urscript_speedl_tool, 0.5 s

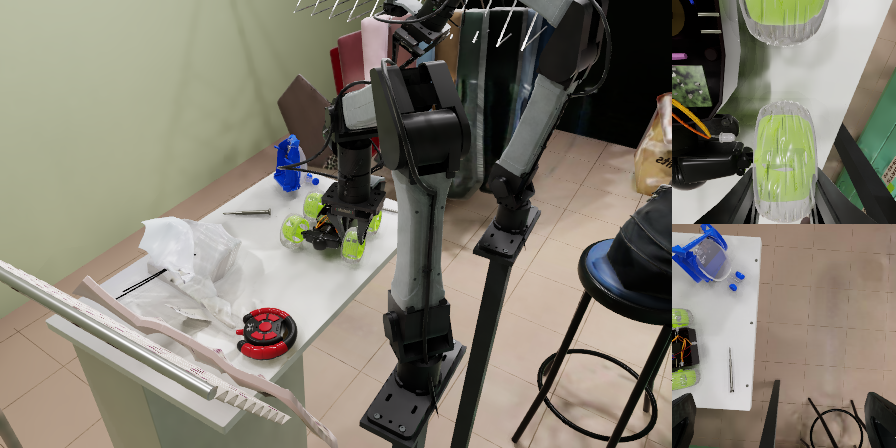R 146 371 1113, -40 89 23, 50 0 86, 98. L 32 605 822, 0 100 0, 93 0 -36, 32. Camera 670, 0 58 82, 100 0 0

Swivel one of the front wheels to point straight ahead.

speedl(in_tool([0.000, 0.000, 0.000, 0.00, 0.00, 0.00]), a=5) # right
rq_move(0) # right
speedl(in_tool([-0.001, -0.001, 0.000, -0.01, 0.00, 0.00]), a=5) # left
rq_move(115) # left
